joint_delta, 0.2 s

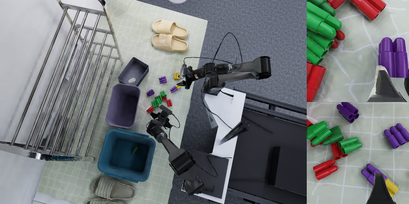R joints 11 42 -18 0 29 8, 200 -261 104, 61 11 -79, 8 -99 -8, 45. L joints -39 111 -70 -40 48 95, 235 -34 37, -18 -46 -87, -94 35 1, 28. Camera 239 219 1309, 6 -25 -97, -97 -26 0

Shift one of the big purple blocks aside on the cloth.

R500500500500500500501 L500508506494504507472
